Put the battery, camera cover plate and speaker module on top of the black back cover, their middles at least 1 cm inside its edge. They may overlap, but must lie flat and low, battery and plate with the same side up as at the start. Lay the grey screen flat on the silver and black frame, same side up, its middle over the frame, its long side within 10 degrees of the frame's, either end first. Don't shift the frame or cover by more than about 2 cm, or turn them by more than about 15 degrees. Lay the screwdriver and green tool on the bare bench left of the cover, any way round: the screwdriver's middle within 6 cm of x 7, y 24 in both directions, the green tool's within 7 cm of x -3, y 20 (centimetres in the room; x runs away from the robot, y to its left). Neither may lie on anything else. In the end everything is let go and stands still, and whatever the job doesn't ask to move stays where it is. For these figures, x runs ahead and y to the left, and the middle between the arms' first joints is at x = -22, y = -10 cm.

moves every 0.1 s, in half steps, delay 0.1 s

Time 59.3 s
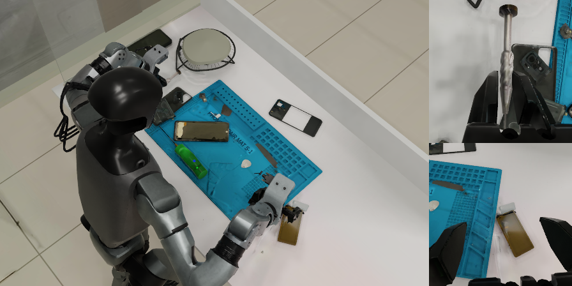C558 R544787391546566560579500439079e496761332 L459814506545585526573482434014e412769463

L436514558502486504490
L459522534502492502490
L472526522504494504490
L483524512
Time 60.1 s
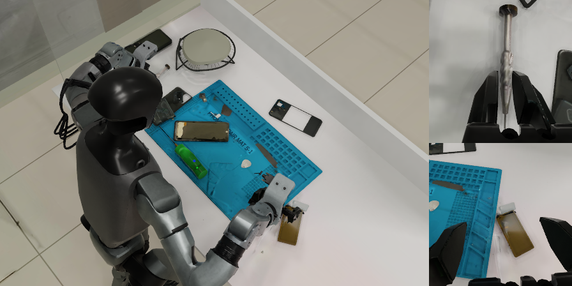C558 R544787391546566560579500439079e496761332 L453820512544585529576482437014e412768464

L485498507
L485500507
L485500507
L489498507
L491498505
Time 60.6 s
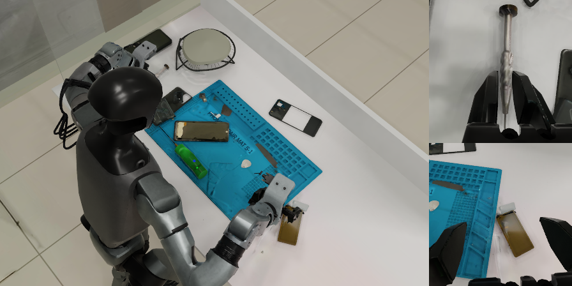C558 R544787391546566560579500439079e496761332 L452820513543585529576483438014e412768464

L494498503
L496500502
hold
hold
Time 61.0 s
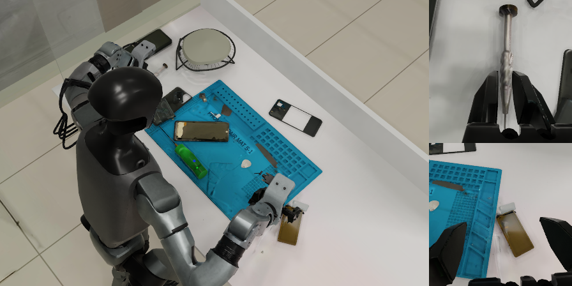C558 R544787391546566560579500439079e496761332 L451820513542586530577484438014e411768464

hold
L500500500500500500540
L500500500500500500540
L500498500500500500532
L500498500500500500512
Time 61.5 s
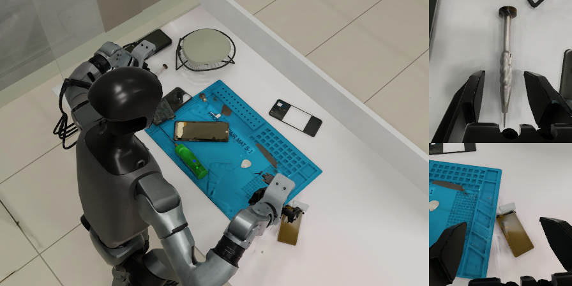C558 R544787391546566560579500439079e496761332 L451820513542586530577484438052e412767464

L502486504
L503474510
L510454499500510498500
L516446481500520500500
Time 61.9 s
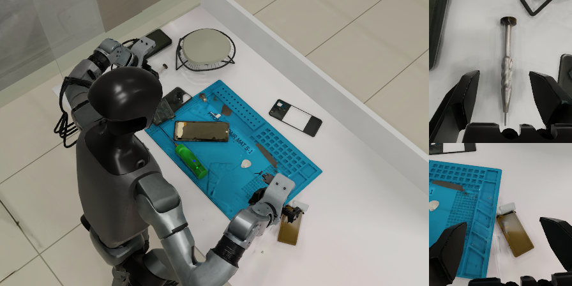C558 R544787391546566560579500439079e496761332 L451815515542585531576485437053e411765465

L533458443500544498500
L548474416500562496500
L553486400502572496500
L559484401505574494500
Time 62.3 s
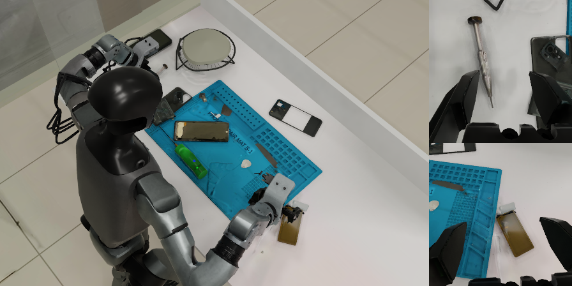C558 R544787391546566560579500439079e496761332 L455810505548585519558486420053e408761465

L553490398505576494500
L549490398507576495500
L547492398506576497500
L548490396504574496500e510504505
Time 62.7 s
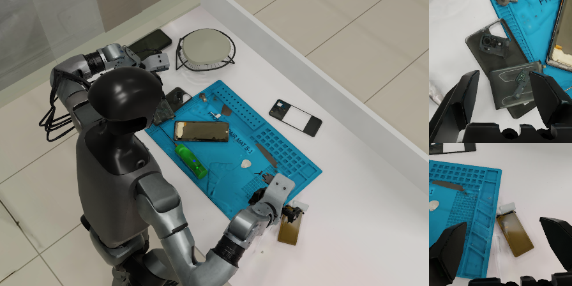C558 R544787391546566560579500439079e496761332 L465808485555583495510487401053e405758464

L544492394504574496500e514510505
L540494389504574496500
L537494383505574494500
L536494375505574494500
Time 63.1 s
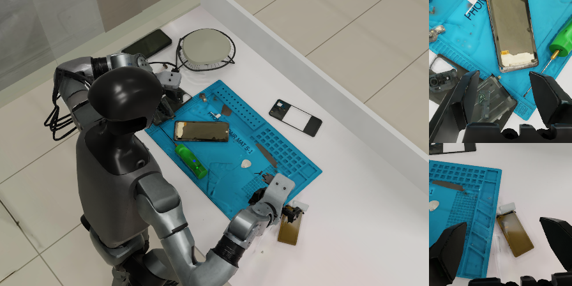C558 R544787391546566560579500439079e496761332 L472805469552582476471491405053e408759465

L532496368503572494500
L530496366503570494500
L520500385502558498500
L515502407502546498500
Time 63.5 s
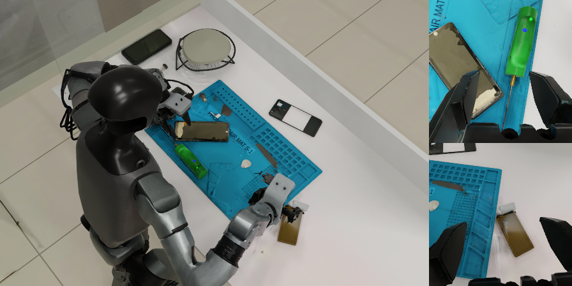C558 R544787391546566560579500439079e496761332 L480802445541580456430497429053e416762468

L505506446502526500500
L498506476500512502500
L499502492
L503498494
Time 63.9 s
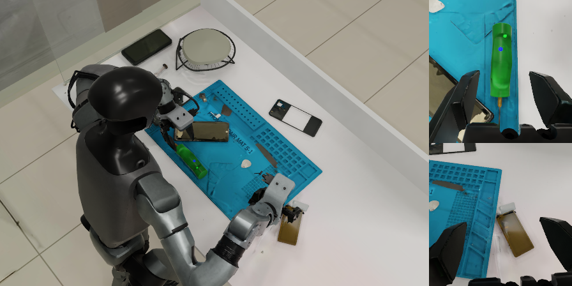C558 R544787391546566560579500439079e496761332 L480803438535581453423496437053e421764468

L504498496
L502500496
hold
hold
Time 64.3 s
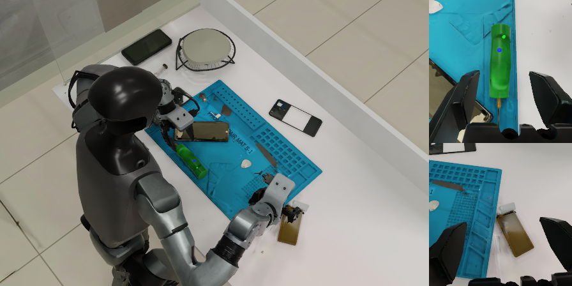C558 R544787391546566560579500439079e496761332 L480803438535581452422496437053e421765468

hold
hold
L507520493
L511540485
L511556485
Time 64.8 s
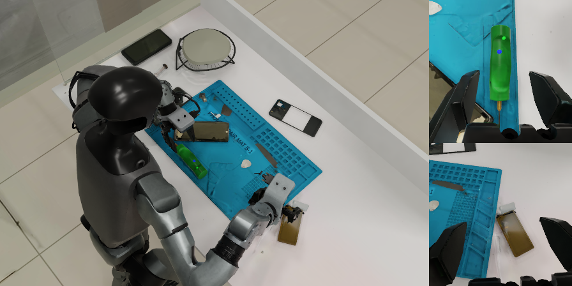C558 R544787391546566560579500439079e496761332 L481806437535580451422496438053e422766468

L507562491
L502552496
L500542498
L498530500
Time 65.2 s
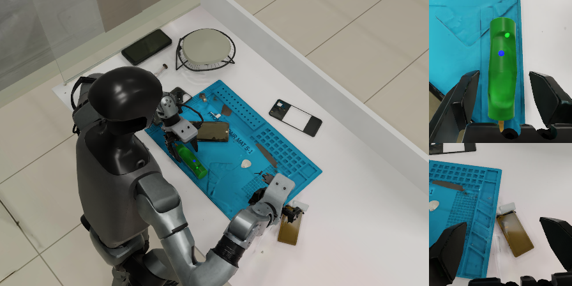C558 R544787391546566560579500439079e496761332 L482815435535581452422496437053e423771466

L498524498
L498516500
L498508498
L498504498
